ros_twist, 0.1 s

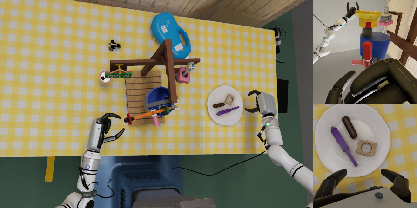R 458 -441 102, 10 25 -96, 97 -25 4, 62, tips -6 59 135, -6 140 142, -14 89 85, -32 88 81, -51 93 79. L 355 179 214, 29 -92 27, 95 31 2, 34, tips 13 68 134, 16 124 141, 20 86 84, 37 87 77, 56 94 73. Camera 347 258 1032, 10 -25 -96, -1 -97 25

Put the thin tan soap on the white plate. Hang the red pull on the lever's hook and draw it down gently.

right_twist: {linear: {x: 0.000, y: 0.000, z: 0.000}, angular: {x: 0.00, y: 0.00, z: 0.00}}
right_gripper: {position: 0.068}
right_thumb: {thumb_x: 0.000, thumb_y: 0.000, thumb_z: 0.000}
right_index: {index_x: 0.000, index_y: 0.000, index_z: 0.000}
right_middle: {middle_x: 0.000, middle_y: 0.000, middle_z: 0.000}
right_ring: {ring_x: 0.000, ring_y: 0.000, ring_z: 0.000}
right_little: {little_x: 0.000, little_y: 0.000, little_z: 0.000}
left_twist: {linear: {x: -0.027, y: 0.041, z: -0.003}, angular: {x: 0.00, y: 0.00, z: 0.00}}
left_gripper: {position: 0.041}
left_thumb: {thumb_x: 0.000, thumb_y: 0.000, thumb_z: 0.000}
left_index: {index_x: 0.000, index_y: 0.000, index_z: 0.000}
left_middle: {middle_x: 0.000, middle_y: 0.000, middle_z: 0.000}
left_ring: {ring_x: 0.000, ring_y: 0.000, ring_z: 0.000}
left_little: {little_x: 0.000, little_y: 0.000, little_z: 0.000}
